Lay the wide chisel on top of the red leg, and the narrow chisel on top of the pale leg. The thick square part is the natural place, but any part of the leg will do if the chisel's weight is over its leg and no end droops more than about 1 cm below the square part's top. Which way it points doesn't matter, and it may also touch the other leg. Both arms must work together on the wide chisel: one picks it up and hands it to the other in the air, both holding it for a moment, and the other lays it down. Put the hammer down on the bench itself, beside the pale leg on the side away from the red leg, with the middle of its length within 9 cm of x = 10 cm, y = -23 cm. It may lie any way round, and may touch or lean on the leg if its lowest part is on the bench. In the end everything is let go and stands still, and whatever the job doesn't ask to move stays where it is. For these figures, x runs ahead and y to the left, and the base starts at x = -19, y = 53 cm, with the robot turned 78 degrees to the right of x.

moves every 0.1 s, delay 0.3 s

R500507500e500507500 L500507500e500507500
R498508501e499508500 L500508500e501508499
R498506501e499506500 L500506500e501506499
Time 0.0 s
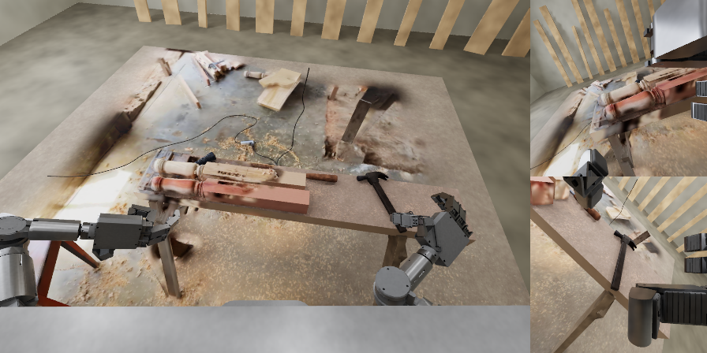C552 R611667339481569570402492482124e605631235 L402673344466550580594509534129e388627255 E500552

R498503501e500503500 L500503500e500504499
R498503501e500504500 L500503500e500505499
R499502501e501505500 L500503500e501506499
R499503501e501504500 L500504500e501505499
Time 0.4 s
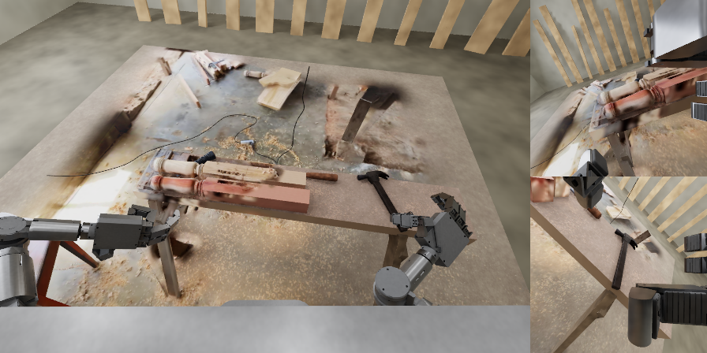C553 R611670344481569570402492482124e604633240 L402676349467550580594509534129e387629261 E500552

R499503501e500503500 L500503500e500504499
R498503501e500504500 L500503500e500505499
R498503500e500505499 L500503500e501506499
R499504500e500504499 L500504499e501505500
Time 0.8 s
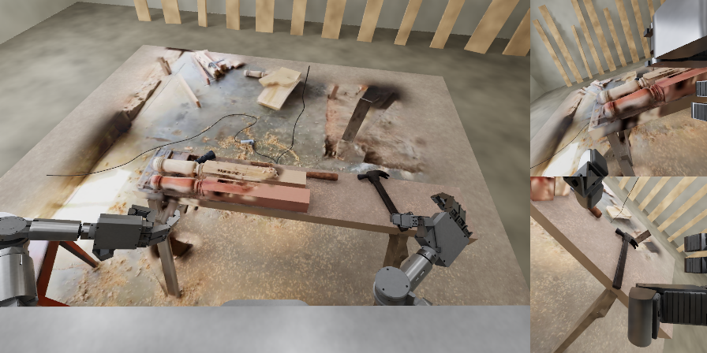C553 R611670344482569570402492482124e604633240 L402676349467550580594509533129e387629261 E500552

R499503501e500503500 L500503499e501504499
R498503501e500504500 L500503500e500505500
R498503501e500505499 L500503500e500505500
R499503501e500504500 L500503500e500504500
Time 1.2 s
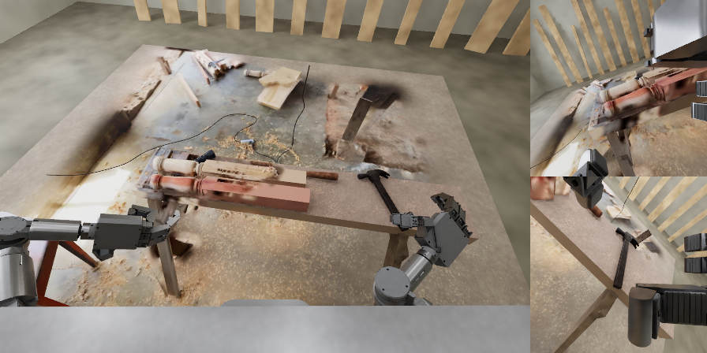C552 R611670340481569570402492481124e605633236 L402676344466550580594509534129e388629256 E500552

R499502500e500502500 Le500502500
Re500502500 Le500502500
Re500502500 Le500502500
Re500502500 Le500502500
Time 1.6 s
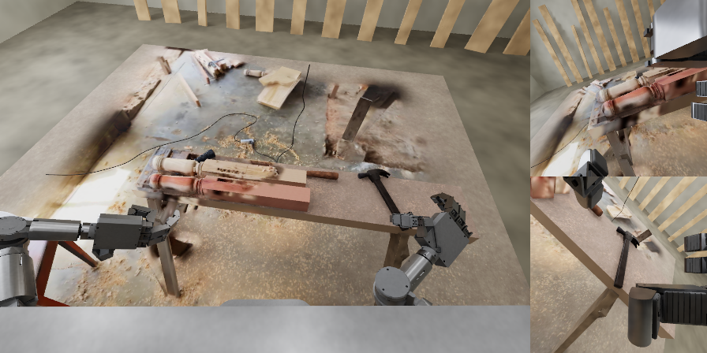C552 R611670340481569570402492481124e606633236 L402676344466550580594509534129e388629256 E500552

R498500501e500502500 Le500502500
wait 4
R492501502498496499500 L506499500498497496492
R484501503496491497500 L513498500497494493492
R471501505493483495485 L525495500494488487496
R461501506491477493485 L533493500491484482495
R455500508490473491493 L538491500490481478494
R451501508488470491489 L539490500490479477495
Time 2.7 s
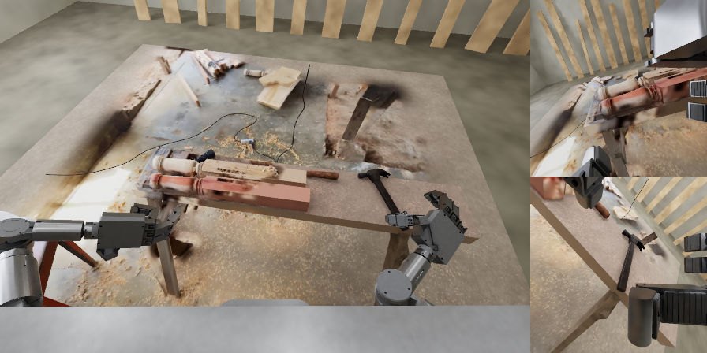C552 R606670342477573564404494472114e608633236 L406675344465556575591503540117e393630255 E500552

R450501508487469491487 L540491500489479476491
R452501508488470491490 L538492499489479476500
R451500509488470491485 L538491500489478476494
R450500509488470491490 L538491500489479476494
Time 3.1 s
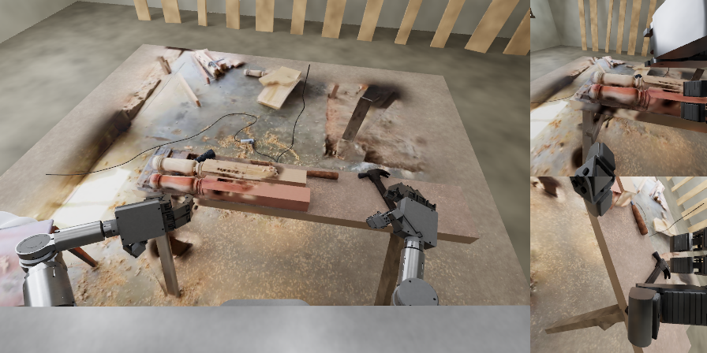C552 R586671344466586538423498436091e621630237 L422671344468578554574485566104e412630252 E500552

R453499509489472492487 L538491500489478476492
R457499509490475493492 L538492499488478476495
R469499507492482495495e500488532 L539492499488479476491
R479499504495488497500e496494518 L539491499489479476494e542464488
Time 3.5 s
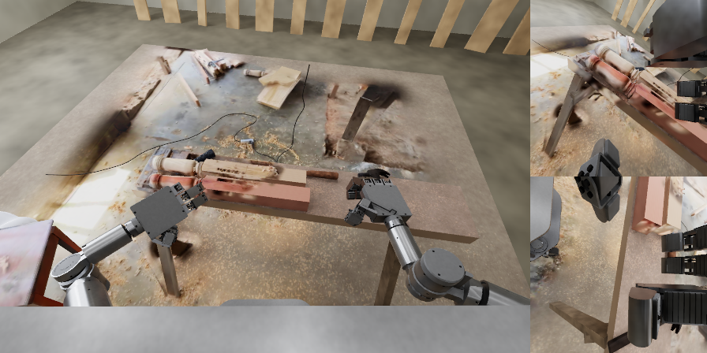C552 R565671348469595506457492410068e632624251 L439667344485594532541477588091e435623248 E500552

R488499502498495499500 L539490499489480477496e526477469
R496500501 L535493499490482480495
L525497498493487486500
Re497505493 L519497498494491490500e500498478
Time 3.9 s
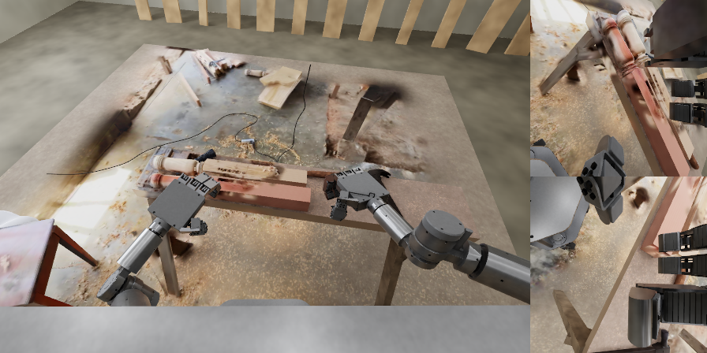C552 R553671351477597490479485403059e633619264 L455663344513598515503485599077e454609243 E500552

Re497505492 L508499499497496495500e498501488
L502501498
hold
hold
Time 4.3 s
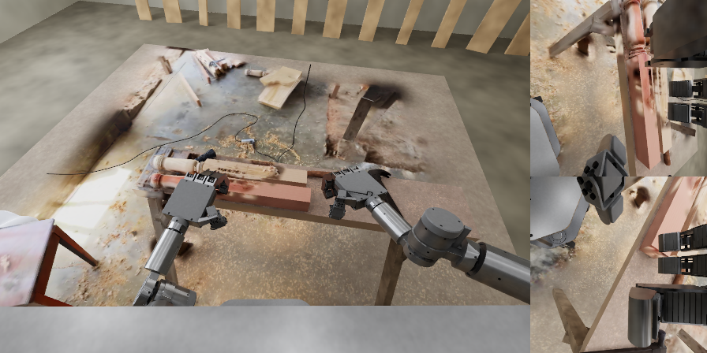C552 R553671351478597490479485403059e632619264 L466660344530595509484496599072e458605232 E500552

hold
B505499506
B509498512
B514497517
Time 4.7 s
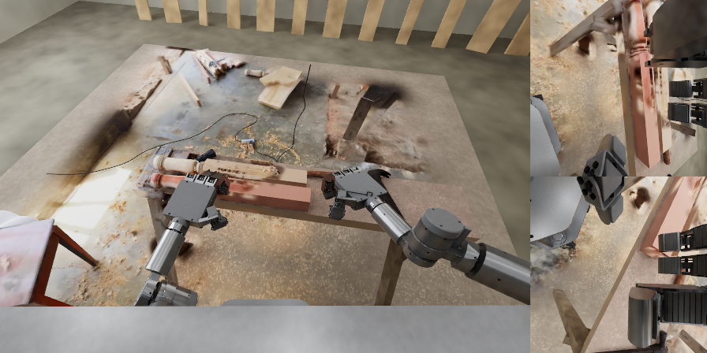C552 R553671351478597490480485403059e632620264 L465660344530595509483496599072e457606231 E500552

B517497519
B519497521
B519496521
B519496521
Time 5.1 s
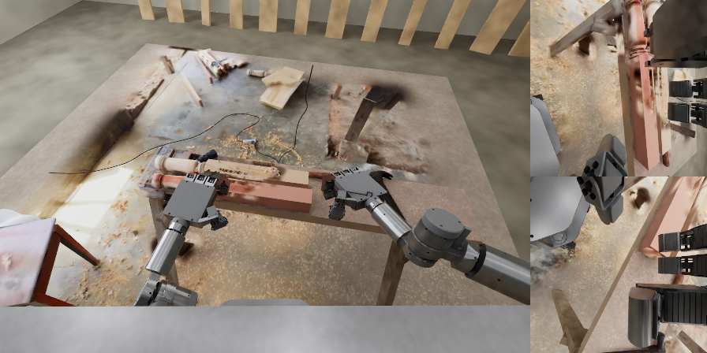C553 R552672350478597489480485403059e632621263 L465662342530595509483496598072e458607229 E500552

B519496521
B519496521
B519496521
B519496522
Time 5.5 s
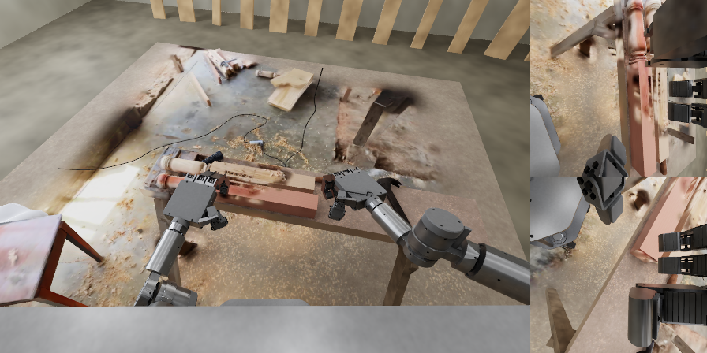C552 R555667355478597489480485403059e634616268 L468657348530595509483496598072e460602235 E500552

B519496522
B519496522
B519496522
B518496521
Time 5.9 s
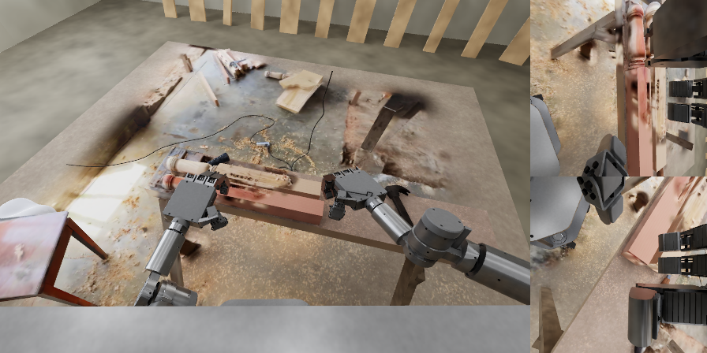C553 R555670352478597489481485403059e634619266 L467659344530595509482496598072e461604231 E500552

B518496521
B518496521
B519496522
B519496522
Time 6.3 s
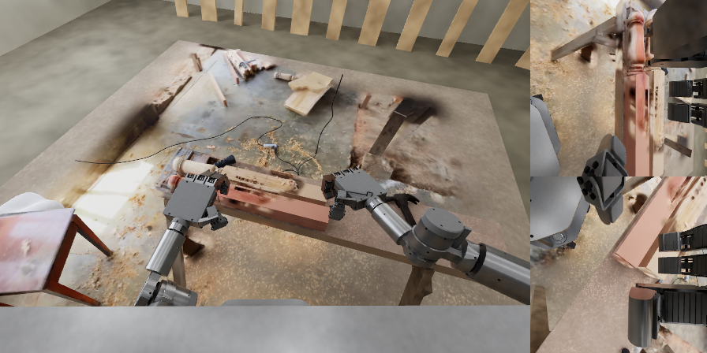C552 R554667354478597489480485403059e633616267 L466657347530595509483496598072e459602234 E500552

B519496522
B519496521
B519496521
B519496521
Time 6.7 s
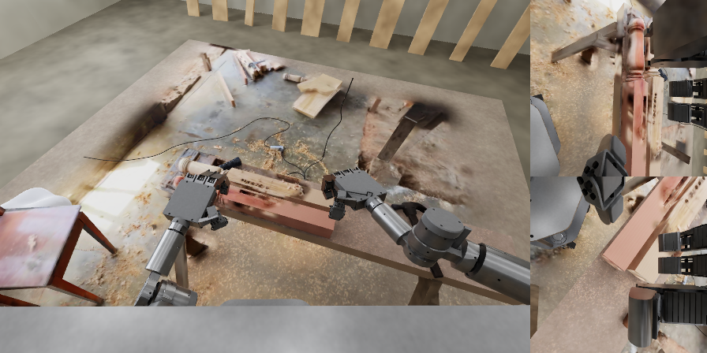C553 R550667352478597490480485403059e629616264 L462657345530595509483496599072e454602232 E500552

B519496522
B519496522
B518496522
B519497522
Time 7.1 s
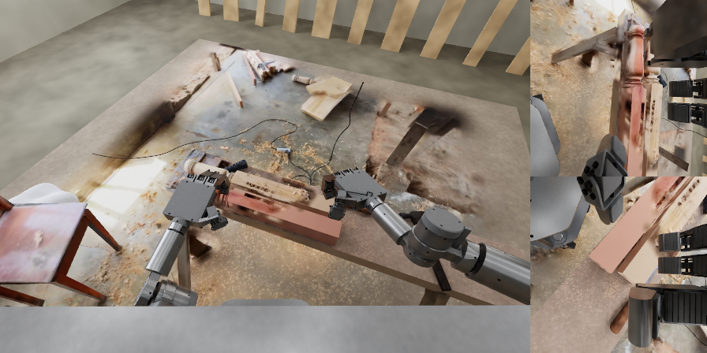C553 R556669351478597490479485403059e634618263 L468658344530595509484496599072e460603231 E500552

B519497521
B519497521
B519497521
B519497521
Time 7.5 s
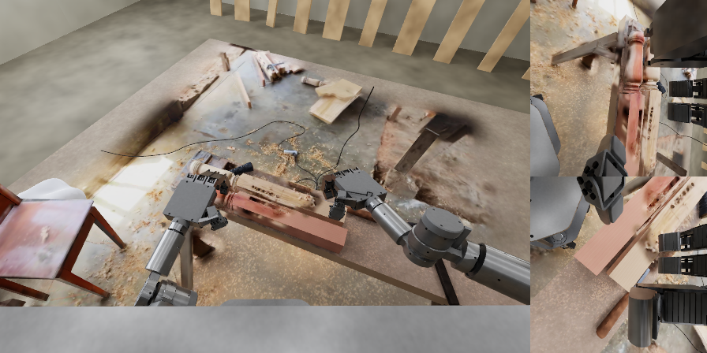C552 R554669352478597489481485403059e634618265 L466659344530595509482496598072e460604231 E500552

B519497522
B519497522
B519497522
B519497521
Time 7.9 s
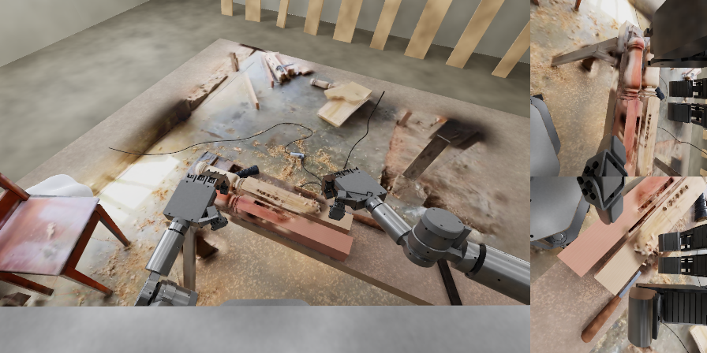C552 R552669352478597489480485403059e631618265 L464658345530595509483496598072e457603232 E500552

B519497521
B519497521
B519498522
B519498522
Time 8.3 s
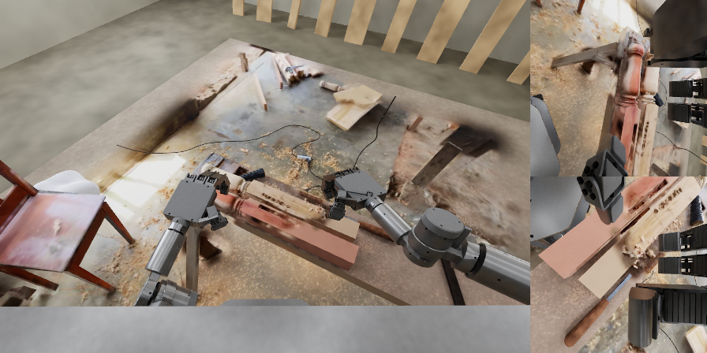C552 R557667353478597489481485403059e637616266 L469656345530595509482496598072e463601232 E500552

B519498522
B519497521
B519497521
B519497521
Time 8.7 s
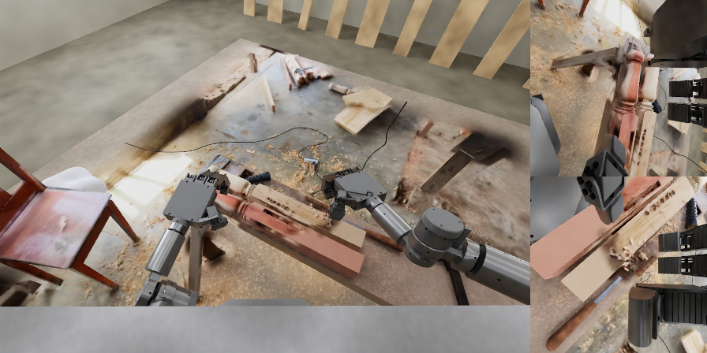C553 R551671348478597490480485403059e630620261 L464660341530595509483496599072e456605228 E500552

B519497521
B519497522
B519497522
B519497522
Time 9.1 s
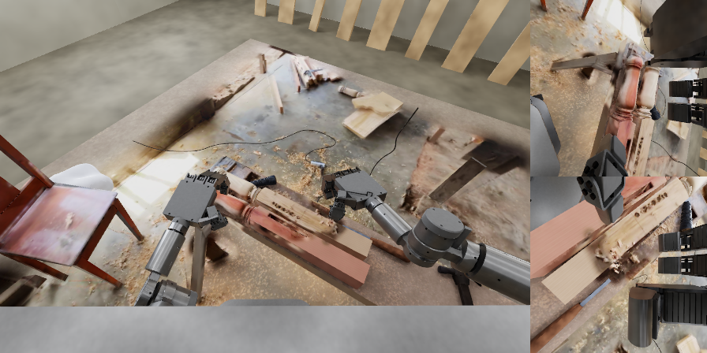C552 R554669355478597489481485403059e633618268 L466659346530595509482496598072e460604233 E500552

B519497522
B519497521
B519497521
B519497521
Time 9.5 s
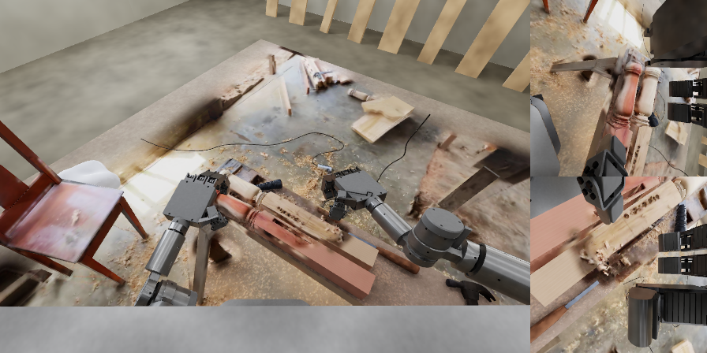C552 R559668355478597490479485403059e637617267 L471658348530595509484496599072e463603235 E500552

B519497521
B519497522
B519497522
B519497522
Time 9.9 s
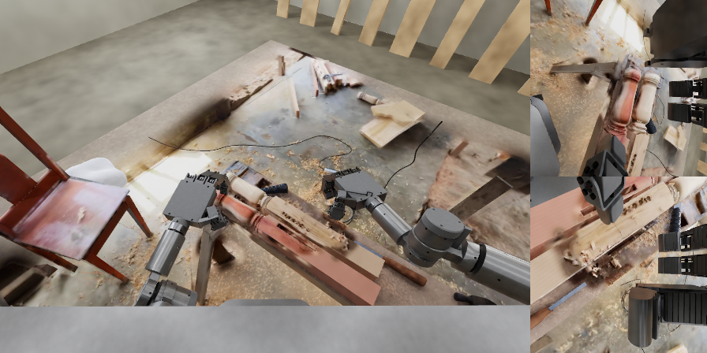C552 R551667353478597489480485403059e631616266 L464656346530595509483496598072e457601232 E500552

B519497522
B519497521
B519497521
B519497521
